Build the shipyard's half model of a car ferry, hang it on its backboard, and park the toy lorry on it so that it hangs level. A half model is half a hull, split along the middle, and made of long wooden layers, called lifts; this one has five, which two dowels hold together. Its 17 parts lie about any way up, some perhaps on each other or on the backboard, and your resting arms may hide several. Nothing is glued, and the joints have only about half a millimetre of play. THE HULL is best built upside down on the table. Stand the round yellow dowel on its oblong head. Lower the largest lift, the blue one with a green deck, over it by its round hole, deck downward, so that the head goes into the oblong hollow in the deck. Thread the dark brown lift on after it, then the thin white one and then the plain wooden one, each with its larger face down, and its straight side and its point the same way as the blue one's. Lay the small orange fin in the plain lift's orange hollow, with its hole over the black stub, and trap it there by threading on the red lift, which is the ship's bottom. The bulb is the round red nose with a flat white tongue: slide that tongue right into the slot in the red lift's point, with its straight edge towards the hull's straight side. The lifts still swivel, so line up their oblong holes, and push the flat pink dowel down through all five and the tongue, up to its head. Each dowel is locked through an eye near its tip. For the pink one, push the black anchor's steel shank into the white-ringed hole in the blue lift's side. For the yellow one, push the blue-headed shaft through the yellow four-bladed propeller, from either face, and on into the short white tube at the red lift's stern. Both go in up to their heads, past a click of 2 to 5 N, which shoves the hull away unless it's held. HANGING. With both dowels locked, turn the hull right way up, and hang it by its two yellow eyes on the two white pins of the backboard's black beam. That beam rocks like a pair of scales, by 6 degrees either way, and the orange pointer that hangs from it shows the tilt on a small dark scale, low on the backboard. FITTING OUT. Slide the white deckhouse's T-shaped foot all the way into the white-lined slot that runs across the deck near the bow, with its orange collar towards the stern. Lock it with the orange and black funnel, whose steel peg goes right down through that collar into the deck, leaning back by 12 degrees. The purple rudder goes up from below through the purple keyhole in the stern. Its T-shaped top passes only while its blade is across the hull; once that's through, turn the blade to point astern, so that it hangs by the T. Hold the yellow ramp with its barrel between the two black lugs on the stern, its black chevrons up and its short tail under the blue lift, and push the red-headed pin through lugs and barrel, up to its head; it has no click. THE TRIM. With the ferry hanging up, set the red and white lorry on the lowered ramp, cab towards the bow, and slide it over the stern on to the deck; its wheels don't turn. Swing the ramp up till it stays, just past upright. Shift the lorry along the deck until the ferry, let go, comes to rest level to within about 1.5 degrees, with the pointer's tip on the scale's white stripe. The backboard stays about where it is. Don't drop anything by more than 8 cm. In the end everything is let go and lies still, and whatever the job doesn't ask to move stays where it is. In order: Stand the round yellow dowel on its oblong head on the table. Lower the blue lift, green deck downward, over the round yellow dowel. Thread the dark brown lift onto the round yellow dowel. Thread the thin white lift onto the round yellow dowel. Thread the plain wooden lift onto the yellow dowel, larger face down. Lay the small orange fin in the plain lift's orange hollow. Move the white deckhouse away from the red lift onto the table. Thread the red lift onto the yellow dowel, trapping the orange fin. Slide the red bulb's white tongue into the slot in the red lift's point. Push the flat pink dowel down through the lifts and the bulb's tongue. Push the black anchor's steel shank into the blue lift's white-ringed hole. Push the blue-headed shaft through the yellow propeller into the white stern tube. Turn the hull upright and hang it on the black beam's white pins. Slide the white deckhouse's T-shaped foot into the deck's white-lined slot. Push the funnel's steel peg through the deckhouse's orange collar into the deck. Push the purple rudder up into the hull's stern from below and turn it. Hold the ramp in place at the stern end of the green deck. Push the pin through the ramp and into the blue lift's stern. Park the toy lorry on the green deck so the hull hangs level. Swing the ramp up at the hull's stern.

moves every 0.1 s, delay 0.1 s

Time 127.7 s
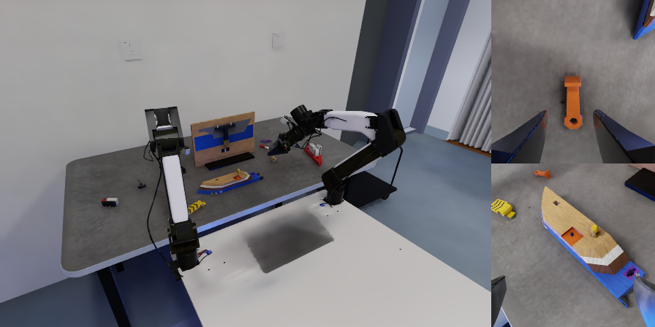C530 R527625494418558498512519597088 L434653481510599510571500429034

R501493496515491508500
R502494495516490509500
R501494495514491508500
R498492496508494506500
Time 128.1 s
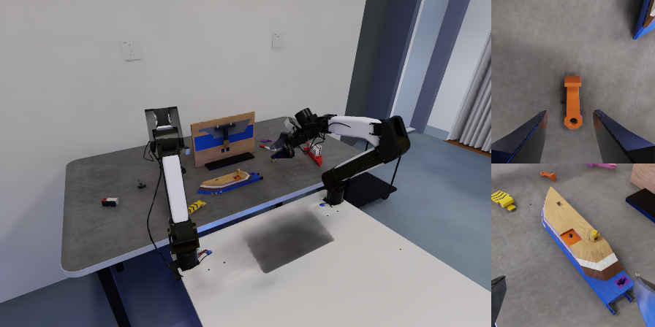C530 R529626493415553500502504600088 L434653481510599510571500429034

R497492498504497505500
R498492498503497504500
R498492498502497504500
R498493498502498504500
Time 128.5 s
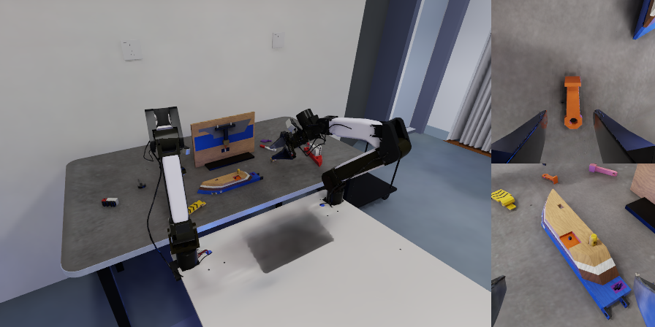C530 R529625492414551499500501600088 L434653481510599510571500429034

R498494499501499503500
R499497499
R499499499
hold
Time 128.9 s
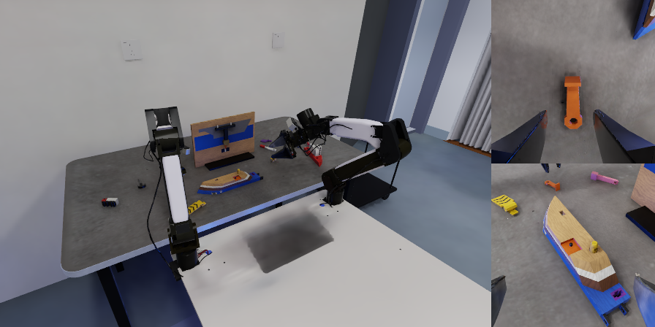C530 R529624492413549499499500600088 L434653481510599510571500429034

hold
hold
hold
L502508501
L503515502
